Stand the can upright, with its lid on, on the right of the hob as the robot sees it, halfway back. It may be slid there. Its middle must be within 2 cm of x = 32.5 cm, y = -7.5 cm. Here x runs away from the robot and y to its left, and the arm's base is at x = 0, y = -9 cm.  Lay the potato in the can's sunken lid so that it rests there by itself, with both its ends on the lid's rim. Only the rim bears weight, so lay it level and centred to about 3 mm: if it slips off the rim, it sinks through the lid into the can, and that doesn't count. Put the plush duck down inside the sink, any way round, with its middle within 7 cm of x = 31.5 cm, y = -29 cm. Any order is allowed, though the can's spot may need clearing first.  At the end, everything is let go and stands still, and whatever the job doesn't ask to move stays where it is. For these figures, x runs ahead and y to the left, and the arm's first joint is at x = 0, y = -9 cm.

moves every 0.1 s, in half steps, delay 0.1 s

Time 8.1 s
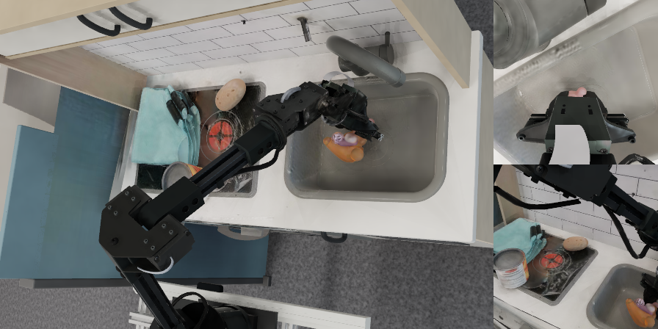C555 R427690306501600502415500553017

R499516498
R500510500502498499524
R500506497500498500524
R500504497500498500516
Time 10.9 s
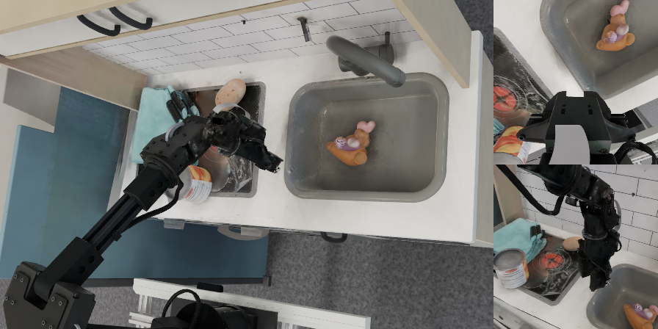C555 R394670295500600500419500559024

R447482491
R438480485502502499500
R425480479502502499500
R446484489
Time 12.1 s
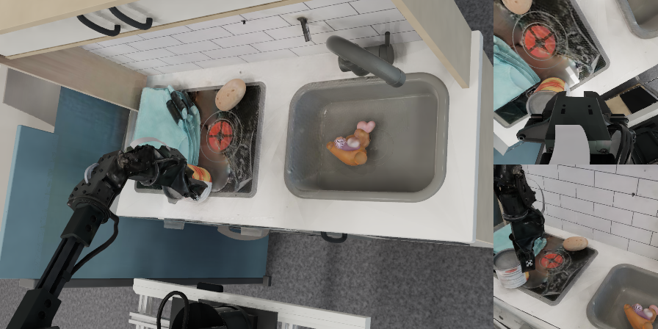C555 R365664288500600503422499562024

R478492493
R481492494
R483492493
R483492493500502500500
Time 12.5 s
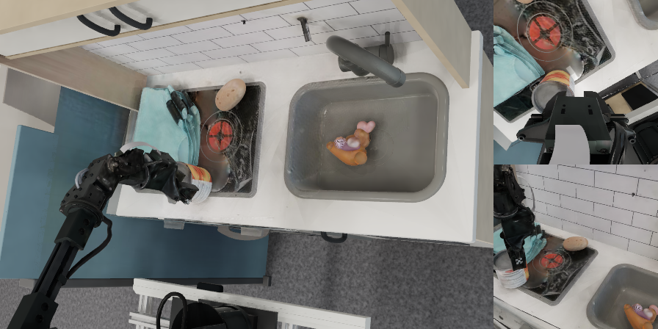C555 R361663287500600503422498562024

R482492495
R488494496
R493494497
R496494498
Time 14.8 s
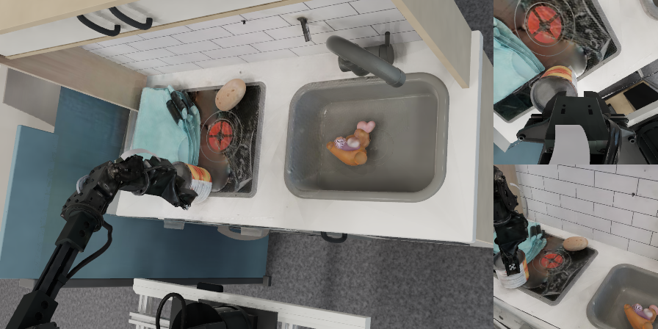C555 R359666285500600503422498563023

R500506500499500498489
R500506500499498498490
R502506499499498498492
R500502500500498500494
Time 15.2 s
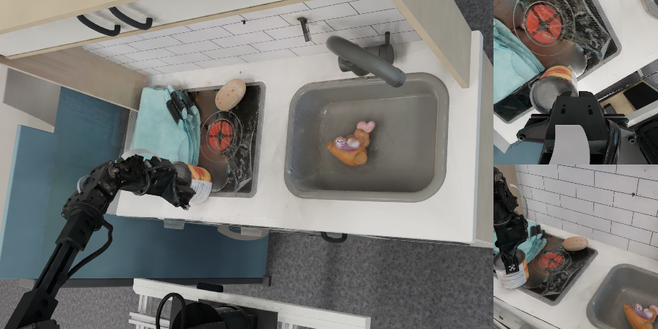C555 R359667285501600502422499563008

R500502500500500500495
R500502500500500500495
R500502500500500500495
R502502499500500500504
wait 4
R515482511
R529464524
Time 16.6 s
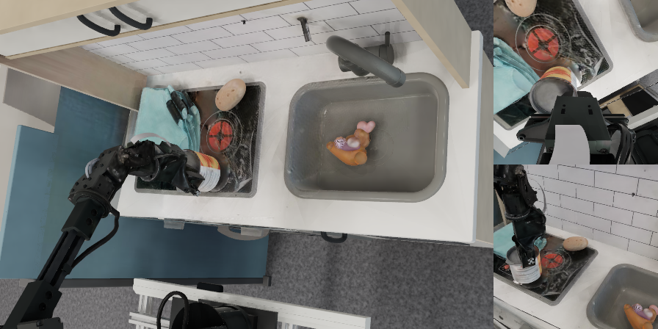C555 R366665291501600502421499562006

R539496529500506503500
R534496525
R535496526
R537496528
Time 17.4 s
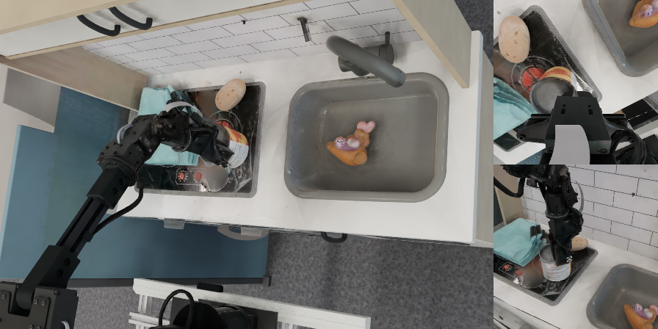C555 R378666299501600501422500563006

R517498515
R516500513
R516500513
R515500511
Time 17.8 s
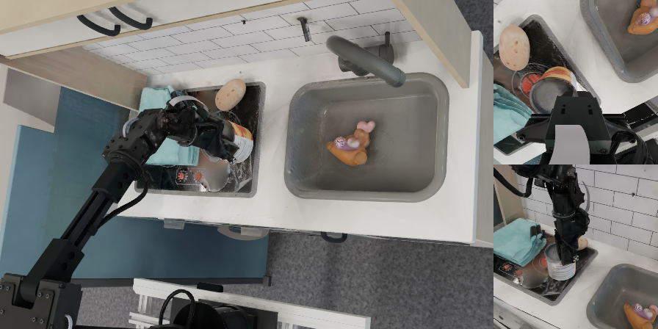C555 R380667301501600502422500563006

R513500508
R508500504
R507500503501502502517
R507500503501500502517
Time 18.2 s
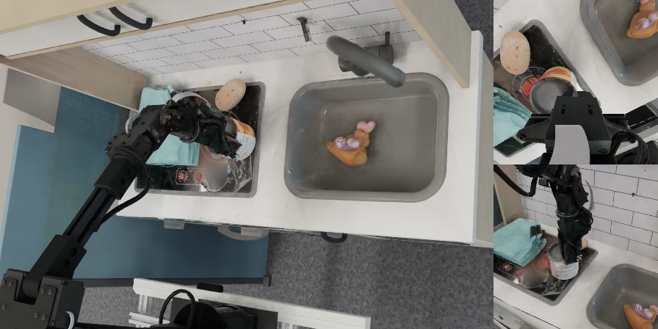C555 R381667302501600501422500563008

R507498503500500500512
R504494502
R501496502
R501496502
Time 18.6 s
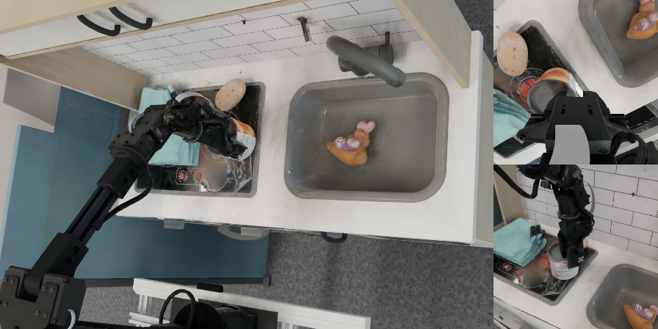C555 R382667302501600501422500563022

R501496502
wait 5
R502478499
R505458497499500498500
R490470524498504497500
R473486553499508498500
R477500538497506500500
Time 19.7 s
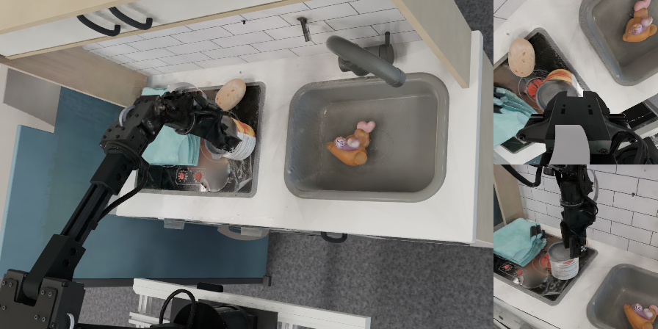C555 R382662305501600502424499565022

R470514538493504500528
R472514547493508497528
R472514551496506498517
R474516540494506499500
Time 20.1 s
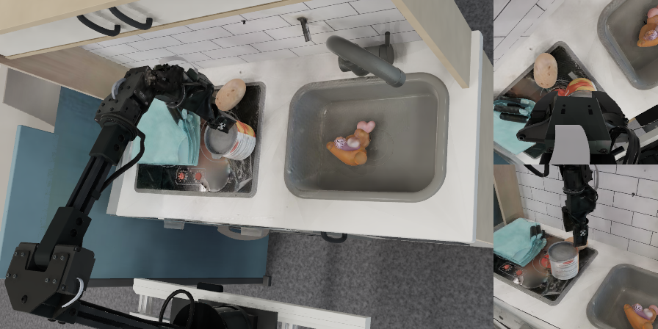C555 R378662315501600501428500569047

R485510520
R486510515
R485508517496502498500
R484508519496504498500
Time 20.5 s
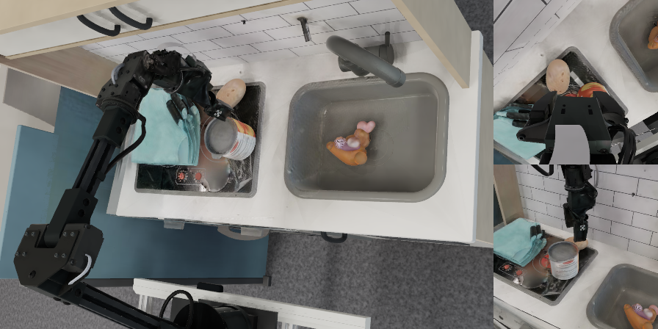C555 R376663320501600500430501571048

R484508516
R486508512
R489508512497502500500
R489508512
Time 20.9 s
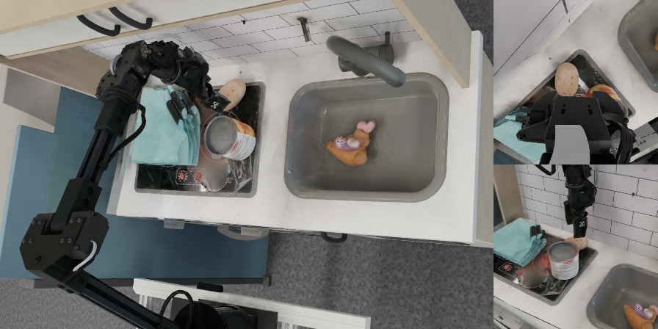C555 R375663324502600499431502572048

R486506512496504498500
R487506506
R491506501
R493504497
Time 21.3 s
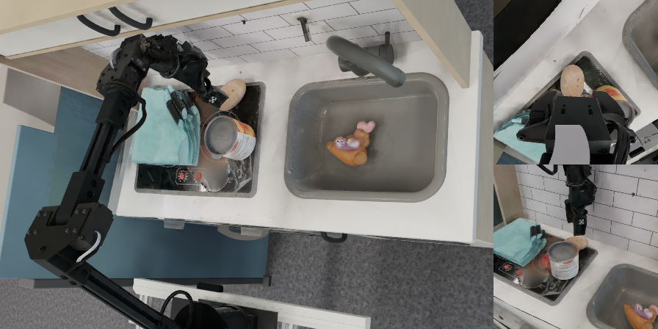C555 R374664326502600498432503574048

R494504499
R494504499
R494504499
R494502499
R497500500
hold
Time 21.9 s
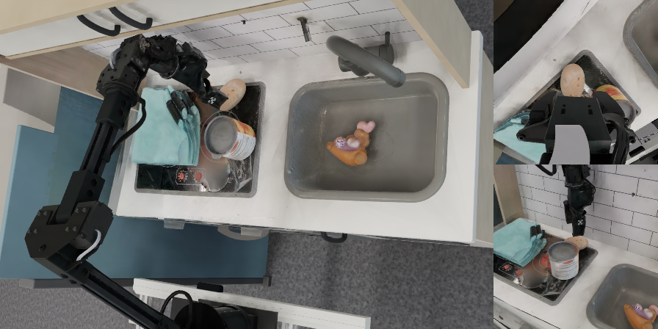C555 R373664326502600497432504574048

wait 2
R501522502504506502500
R505540504508510504500
R507544503508512504500
R507540495501508502500
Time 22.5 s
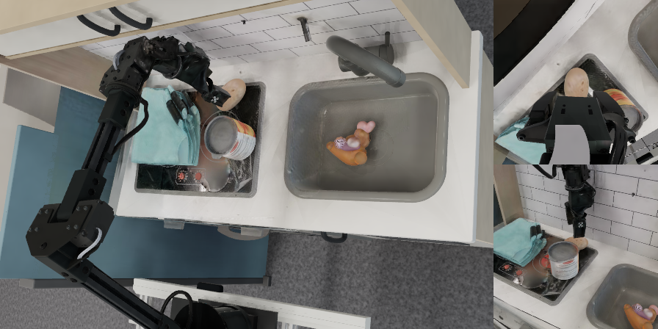C555 R373667327502600501434500575048

R501532494
R501528494
R502520496500504503500
R502518496
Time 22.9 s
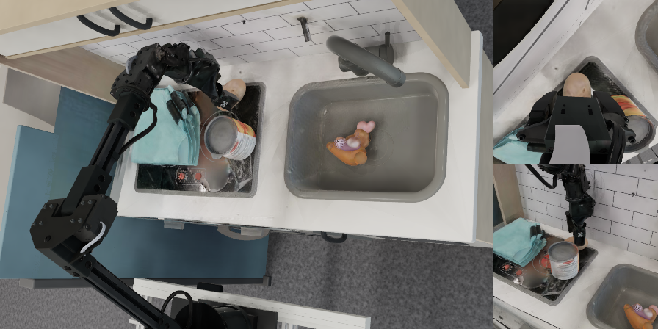C555 R373673327502600502435500576048

R502518496
R503522493
R501522494
R501516494
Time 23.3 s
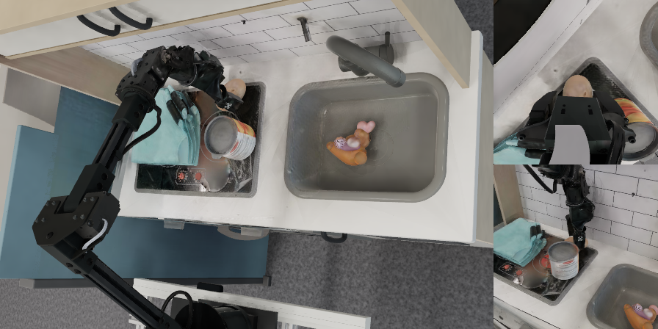C555 R373675327502600502435500576048

R501510494
R502506496
R502506496500502503494
R502506496500502503494
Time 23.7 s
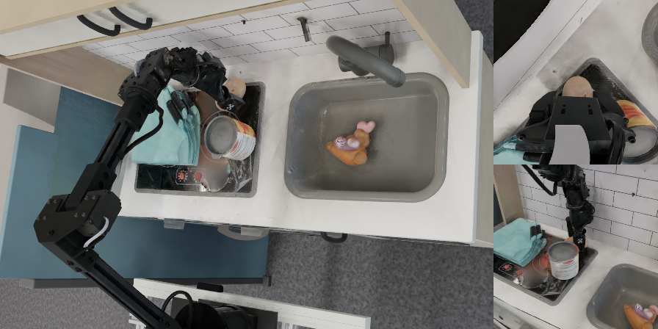C555 R373676327502600502436500577048

R503504498498502501488
R503502498500502500488
R502500499500502500488
R502502499500500500488
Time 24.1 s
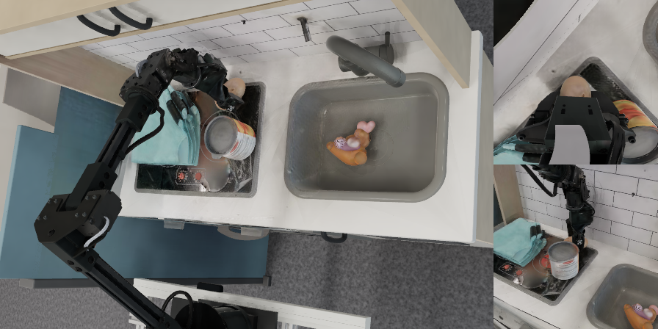C555 R373677327501600502436499577039

R502500499500500500488
R502500499500500500494
R502502499500500500494
R502500499500500500494
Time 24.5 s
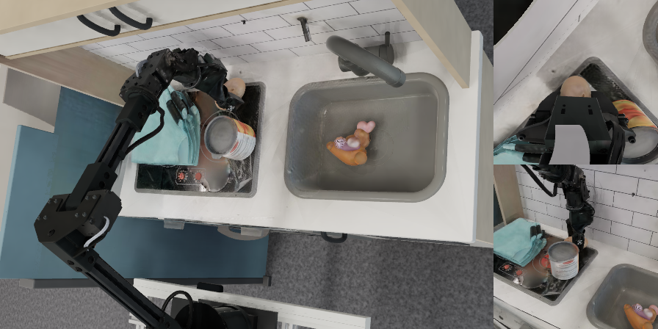C555 R373677327501600502436499577038

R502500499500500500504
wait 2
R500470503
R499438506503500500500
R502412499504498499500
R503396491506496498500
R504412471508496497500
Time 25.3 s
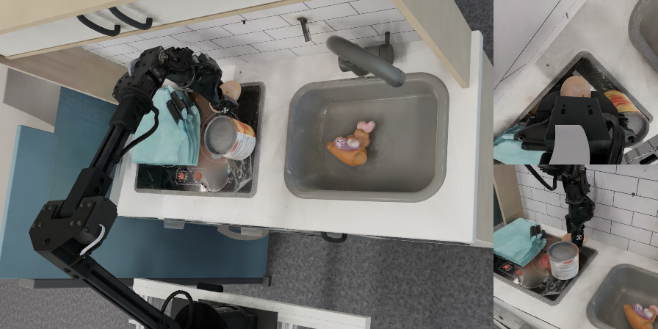C555 R374670324501600498437502577037

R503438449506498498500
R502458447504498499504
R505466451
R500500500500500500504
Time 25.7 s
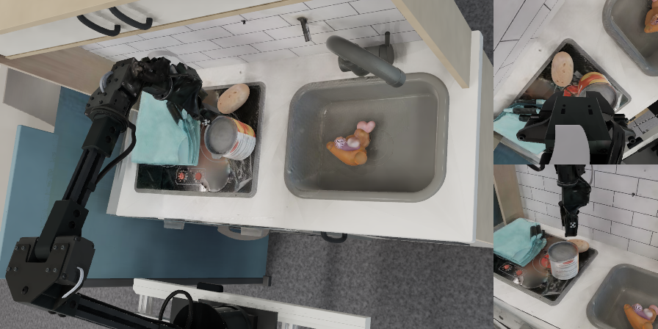C555 R374660316501600501437500578029

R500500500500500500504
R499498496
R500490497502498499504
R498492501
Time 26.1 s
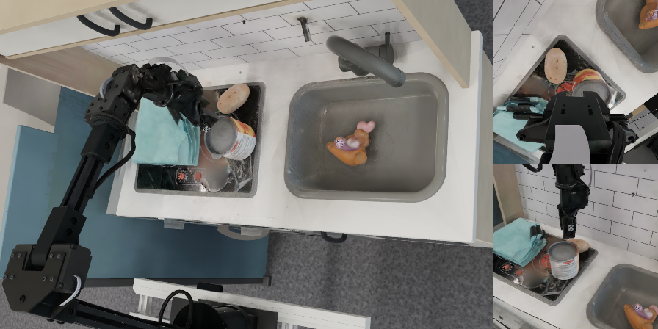C555 R375660314501600499438501578021

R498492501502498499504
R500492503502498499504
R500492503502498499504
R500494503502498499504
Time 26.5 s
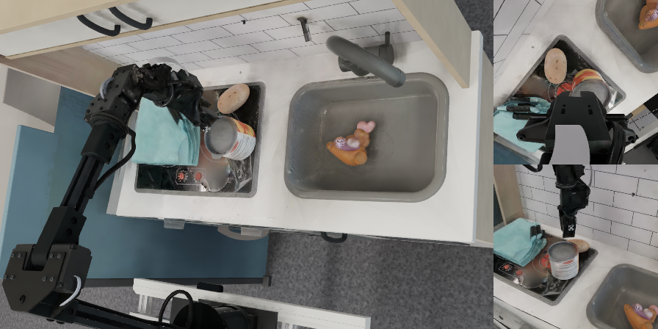C555 R375660314501600499438501578014

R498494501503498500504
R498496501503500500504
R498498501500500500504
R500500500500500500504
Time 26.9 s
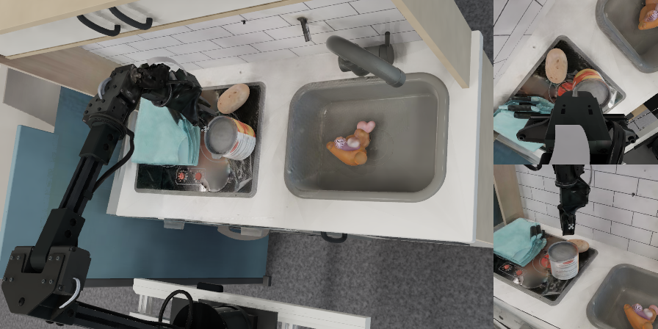C555 R375659314501600500438500578006

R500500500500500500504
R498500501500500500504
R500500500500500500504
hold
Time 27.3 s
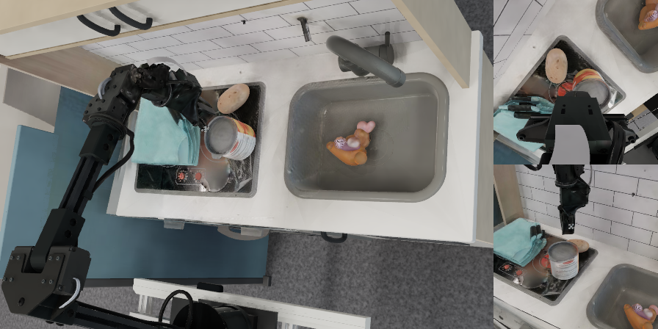C555 R375659314501600500438500578000

R501510519499498498540
R504516534498496497540
R505518535496496498539
R503518522496498498520
R503514518497498500507
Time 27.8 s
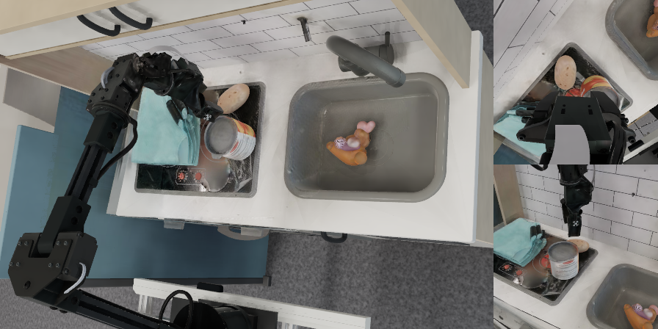C555 R375660319501600501437500577045

R503512518
R504512519
R503512515
R503512515499498498500
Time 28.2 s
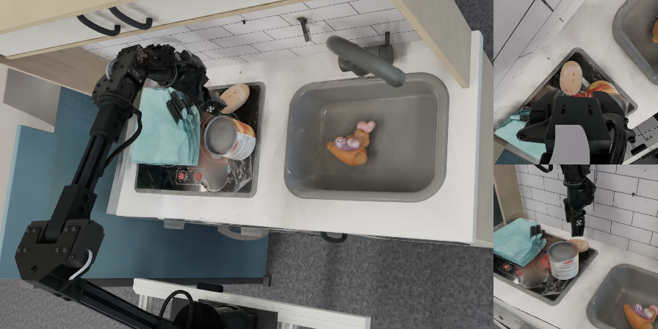C555 R375662323501600501436500577048

R505512514
R503510515
R504510509
R503506505
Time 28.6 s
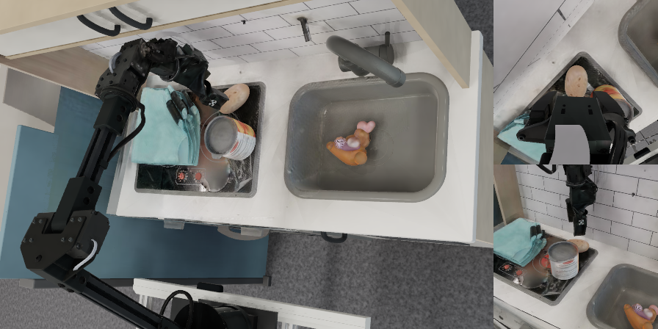C555 R375663325501600502436500577048

R504504502
R503504500
R504502502
R504504502
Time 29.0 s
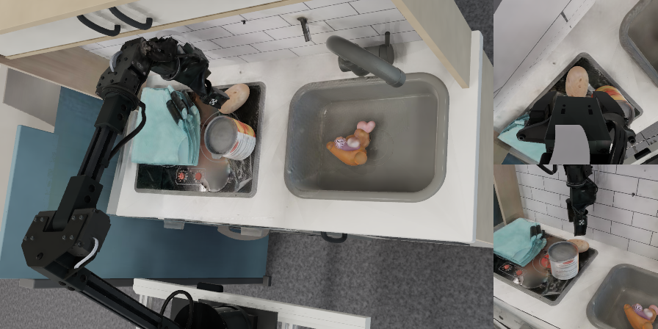C555 R375663326501600501436500577048

R503504500
hold
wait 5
R500524497499494498500
R501542494497492500500
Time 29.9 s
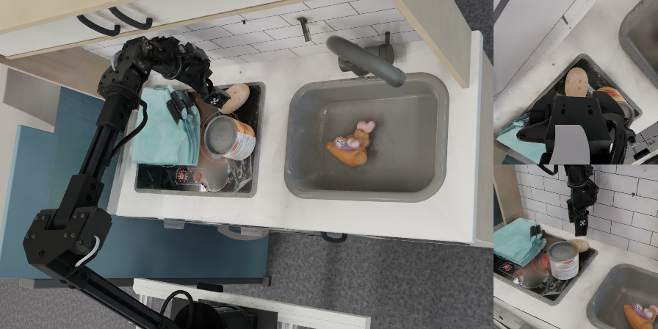C555 R375664326502600501435501576048

R500548490496494501500
R499532491
R498526494
R499526498
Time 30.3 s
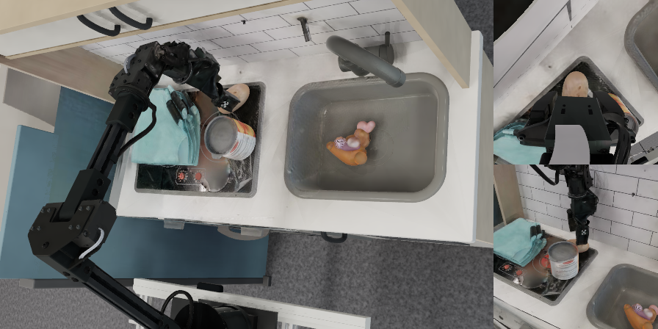C555 R376670325502600500432502574048

R498530494498498501500
R498524494
R499518496
R499518496
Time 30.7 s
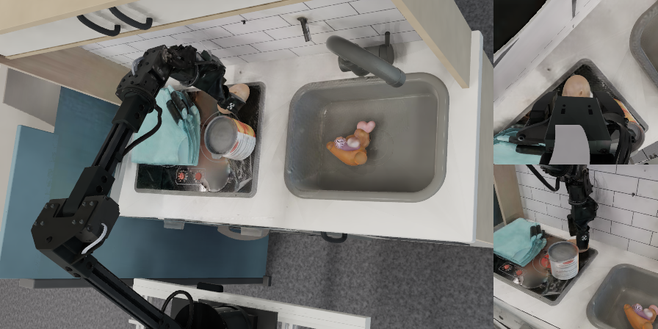C555 R376673326502600500431502573048

R498522494
R498522494
R499520496
R498512497
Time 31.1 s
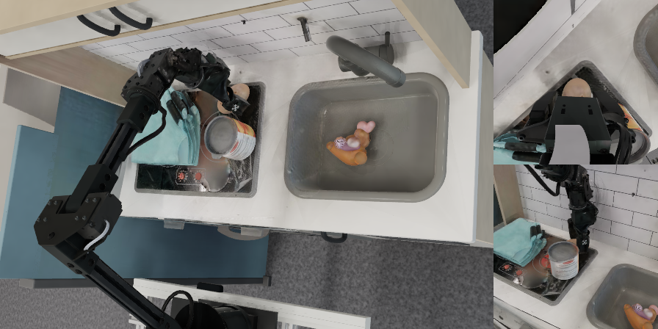C555 R376676326502600500431502573048

R498506494
R499504496500500500494
R498504497500500500494
R498504497500500500488
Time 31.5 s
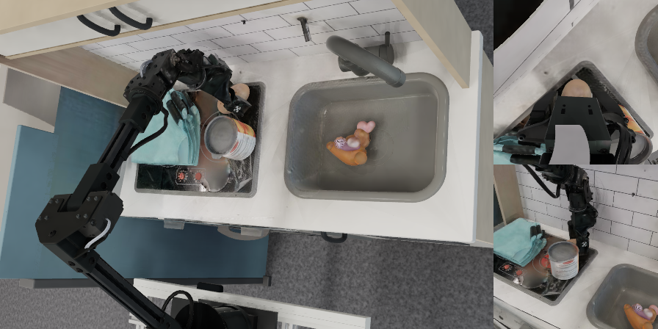C555 R376677325502600499431502573045

R498504497500500500488
R498502497500500500488
R499502498500500500488
R499502498500500500494
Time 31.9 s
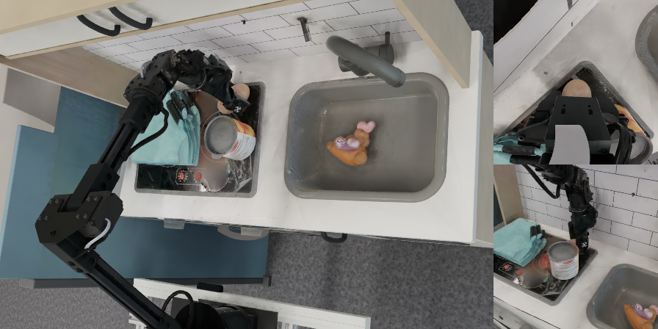C555 R376677325502600500431502573038

R499500498500500500494
R499500498500500500494
R499500498498500501504
hold
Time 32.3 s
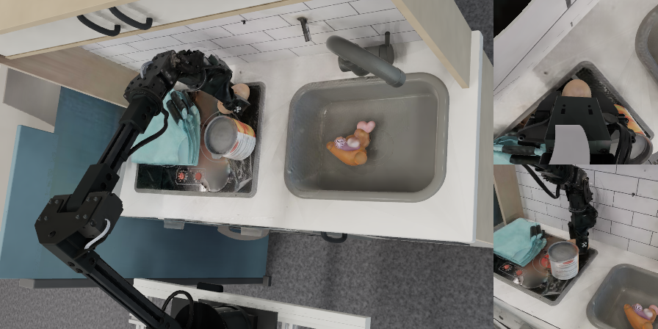C555 R376677325502600500431502573038

hold
R500468503500500500500
R499434508504498499500
R500416507
R503408508507500500500
R501418484506502501500
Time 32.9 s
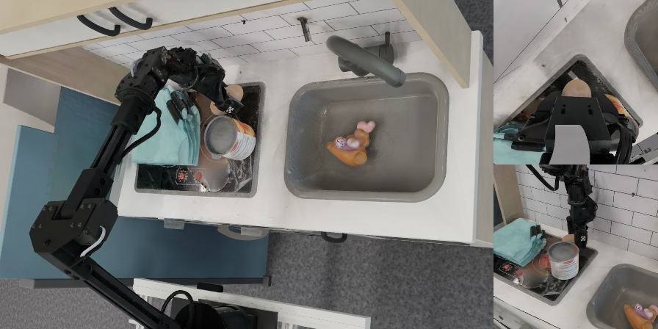C555 R376670323502600497431504573038

R501434460
R502456450505500504500
R504476453
R506484464506502501500
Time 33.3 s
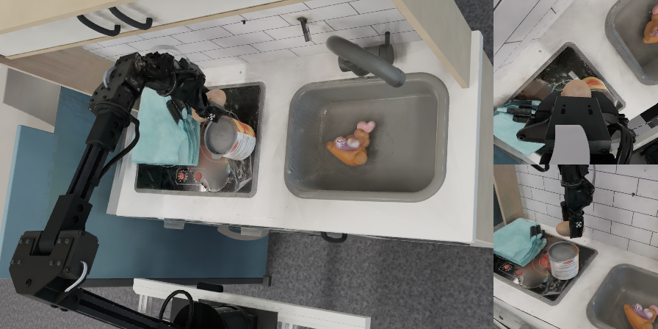C555 R376660316502600498431503572038

R504486475506502501500
R502492482507502503500
R501496487
R504498488
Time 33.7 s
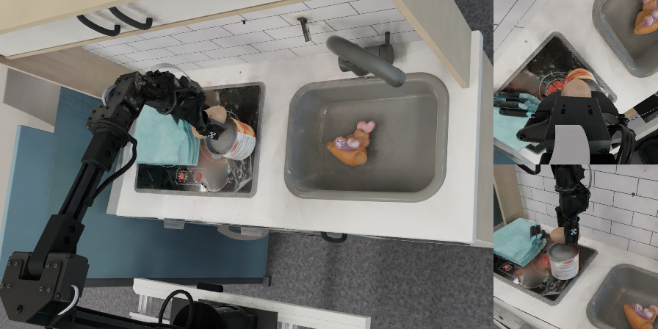C555 R376660310502600498431503572038

R503498491
R501498492
R501498492
R501498492
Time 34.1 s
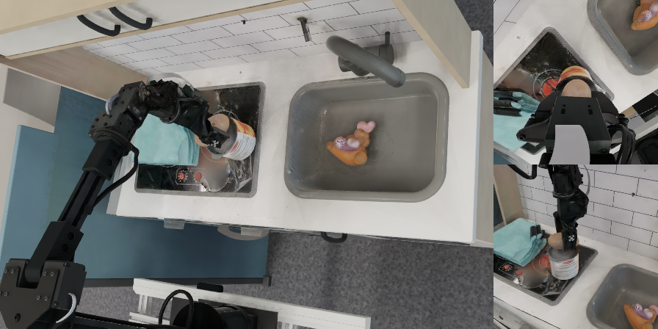C555 R377662308502600498431502573038

R499496496
R501492502
R502490506
R501490504
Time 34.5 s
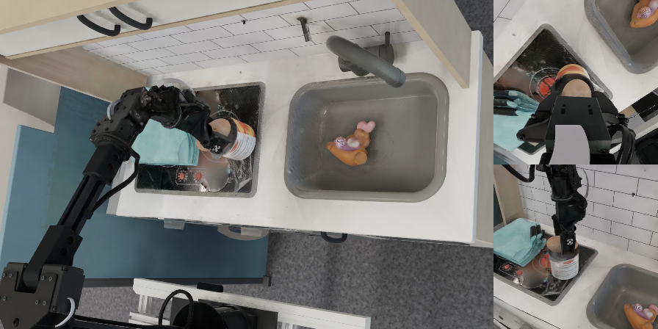C555 R377662306502600498431502573038

R501492504
R501492504
R502494503
R500496503
R500496503
R500496503
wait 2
R497508502
R495514506
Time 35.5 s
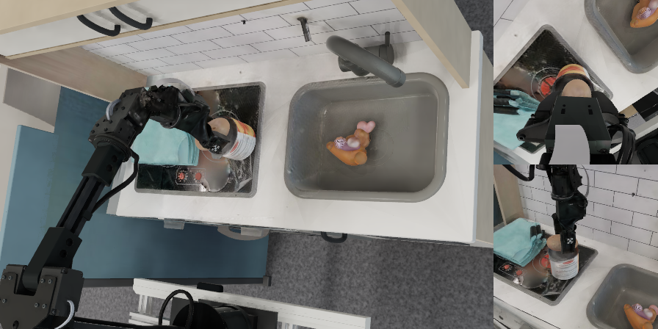C555 R377662306501600500432501573038

R493516505497500500500
R493516505
R496518501
R497522495494500499500
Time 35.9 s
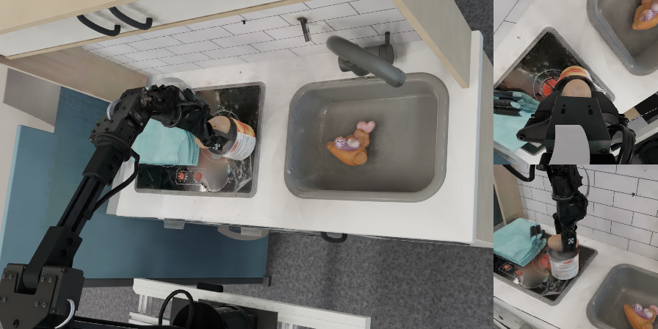C555 R377662307501600501431500573038

R497520492494500499500
R498514497
R498512497
R498510497
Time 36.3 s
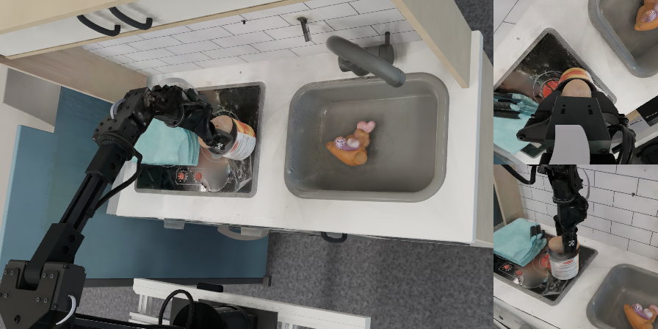C555 R377664308501600501431500573038

R498508497
R498508497
R498508497
R498508497
R498506497
hold
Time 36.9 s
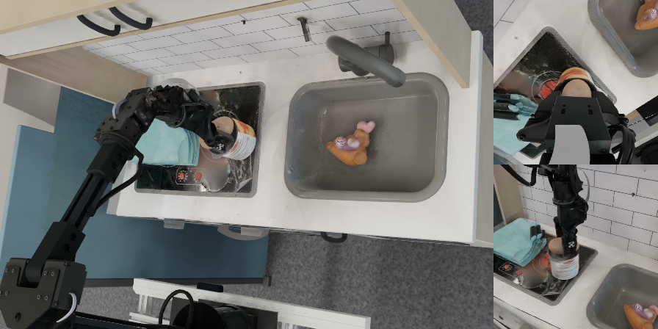C555 R377665307501600500431500573038

hold
hold
hold
R498500501500500500514
R500498500500500500512
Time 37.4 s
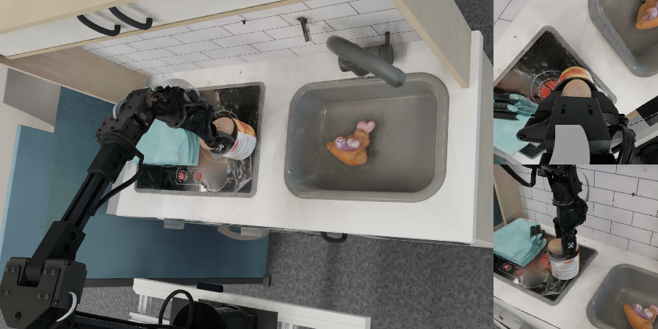C555 R376665307501600500431501573039

R500500500498500501509
hold
hold
hold
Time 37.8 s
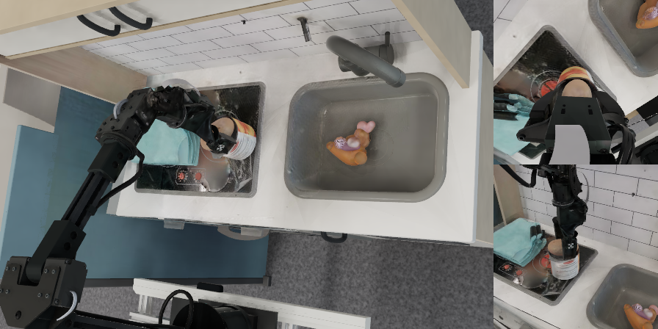C555 R376665307501600500431501573048

hold
R501464502503498500500
R498428504
R502414503
R506408508507500500500
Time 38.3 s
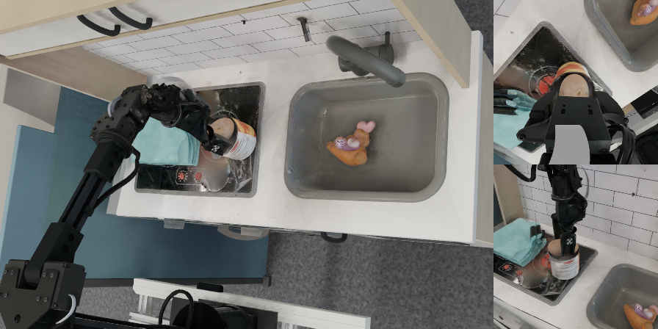C555 R376660306501600496431503572048

R506442505507502500500
R503474505506502498500
R503490500
R503492500
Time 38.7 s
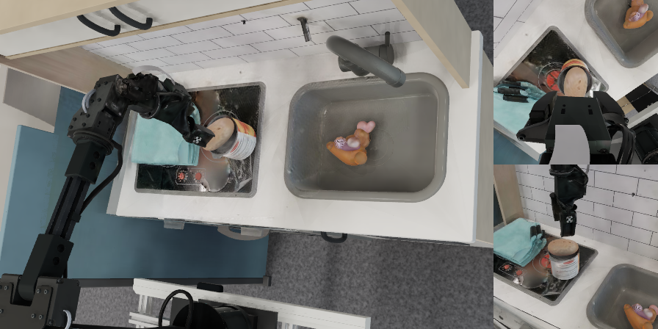C555 R376652307501600498431502572048

R502492503
R501492502
R503494500
R502494499
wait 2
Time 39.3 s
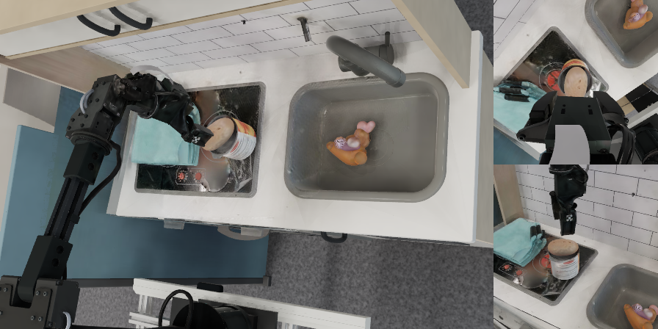C555 R376651307501600499431501572048

hold
hold
hold
hold
